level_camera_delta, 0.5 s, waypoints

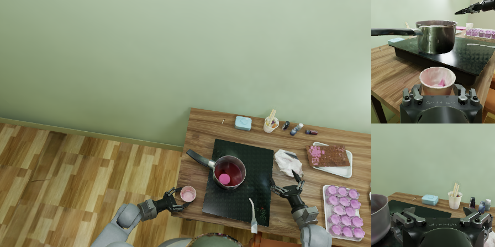R 426 1109 355, -18 25 95, 98 1 18, 102. L 26 1235 279, 84 38 39, 42 0 -91, 66. Camera 1288, 1 88 47, 100 -1 0

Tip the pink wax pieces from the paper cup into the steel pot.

L500508500500500500498
